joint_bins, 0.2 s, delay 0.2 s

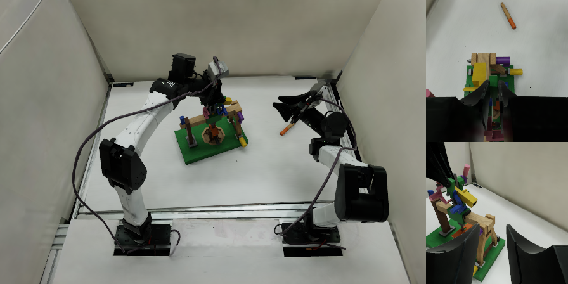R joints -5 82 38 67 -52 19, 378 -193 305, 63 74 24, 76 -64 0, 33. L joints -26 106 106 -35 39 25, 408 5 302, 32 -84 -44, -94 -34 -3, 11. Camera -191 23 964, 53 2 -85, -1 -100 -3

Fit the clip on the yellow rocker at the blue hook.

128 125 128 112 134 131 109 128 128 129 125 128 128 62
